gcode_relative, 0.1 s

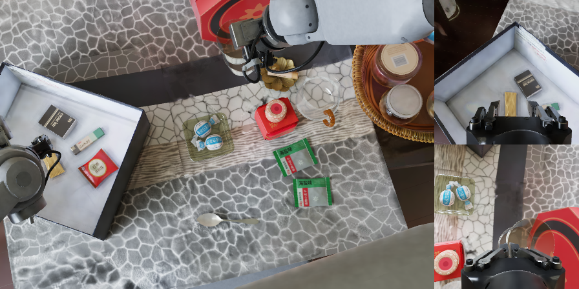R 542 -185 158, 22 17 -96, 97 0 23, 3. L 491 282 157, 46 8 -88, 18 -98 0, 44. Camera 124 11 1200, 24 -8 -97, -31 -95 0

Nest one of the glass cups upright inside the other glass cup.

T1 G91 G1 X0.3 Y-2.9 Z0.0 A0.0 B0.0 C0.0 S0.0
T2 G91 G1 X0.0 Y0.0 Z0.0 A0.0 B0.0 C0.0 S45.0
